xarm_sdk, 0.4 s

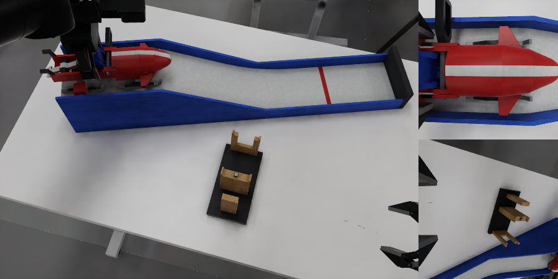R 415 -222 170, 26 65 -72, 90 10 41, 60. L 559 395 164, 0 -2 -100, -91 -41 0, 75. Camera 151 7 853, 42 15 -90, 33 -94 0
right.set_servo_cartesian([415.0, -221.8, 170.0, 150.0, -34.1, 114.3])
right.set_gripper_position(476)
left.set_servo_cartesian([559.0, 395.4, 163.8, 179.7, -1.1, -65.6])
left.set_gripper_position(598)

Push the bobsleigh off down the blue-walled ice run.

right.set_servo_cartesian([414.9, -221.8, 169.9, 149.9, -34.1, 114.3])
right.set_gripper_position(482)
left.set_servo_cartesian([540.1, 439.4, 169.6, 179.9, -1.0, -65.5])
left.set_gripper_position(609)
